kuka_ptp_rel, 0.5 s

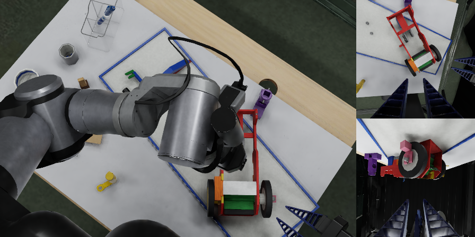R joints -23 -34 12 -50 -112 83 -31, 322 -146 141, 9 91 -41, -100 6 -8, 29. L joints -45 25 -34 -117 47 109 15, 321 27 244, 15 -20 -97, 14 -96 22, 30. Camera 146 -2 1197, 19 14 -97, 59 -81 0

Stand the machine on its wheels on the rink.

R: PTP_REL {A1 -1.55, A2 0.01, A3 -0.07, A4 6.45, A5 -5.04, A6 8.35, A7 12.58}
R: GRIP(30.0)
L: PTP_REL {A1 -4.18, A2 -3.36, A3 -7.29, A4 19.51, A5 -1.96, A6 -6.50, A7 -11.96}
L: GRIP(29.7)
